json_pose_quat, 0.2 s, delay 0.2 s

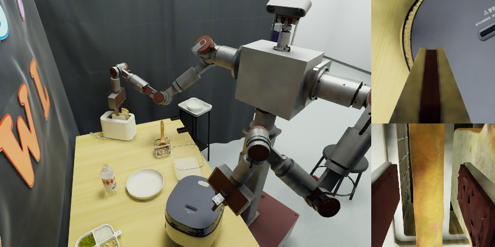R 378 -853 203, 5 -7 -100, -83 -56 0, 32. L 525 126 296, 23 -26 -94, -9 -97 24, 0. Base. Camera 950 413 1010, -57 -60 -56, -72 69 0
{"right": {"position": [0.378, -0.853, 0.203], "rotation": [0.022, 0.883, -0.467, 0.038], "gripper": 0.032}, "left": {"position": [0.525, 0.126, 0.296], "rotation": [0.127, 0.984, -0.030, 0.122], "gripper": 0.000}, "base": [0.000, 0.000, 0.000]}

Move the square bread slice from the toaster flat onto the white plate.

{"right": {"position": [0.377, -0.854, 0.189], "gripper": 0.026}, "left": {"rotation": [0.127, 0.984, -0.029, 0.123]}}
